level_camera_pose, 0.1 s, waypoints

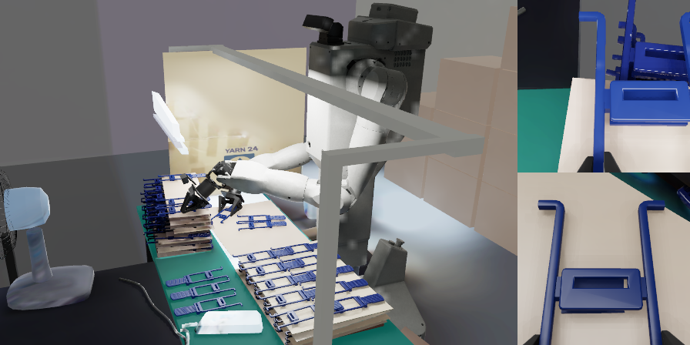R -148 941 2052, -34 59 -73, -91 -1 42, 57. L -283 783 1733, -72 65 -24, -32 0 95, 5. Camera 960, 0 34 94, 100 0 0
R463735763466559427409499542057 L429696683428565476468500595005

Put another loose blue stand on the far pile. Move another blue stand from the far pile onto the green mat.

R466733764466560428409499542030 L429693683428564475468500595000
